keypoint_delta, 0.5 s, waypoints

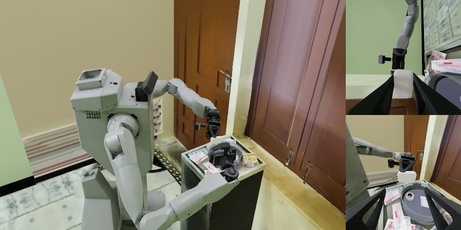R 243 1137 1349, -16 0 99, 99 -2 16, 89. L 220 1142 1434, -8 10 -99, -11 99 11, 40. Base. Head -6 47. Camera 1309, 0 56 83, 100 0 0

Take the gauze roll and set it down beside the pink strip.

R496501512499500501499499500 L500508502495471493487480506 B500500500 E500501
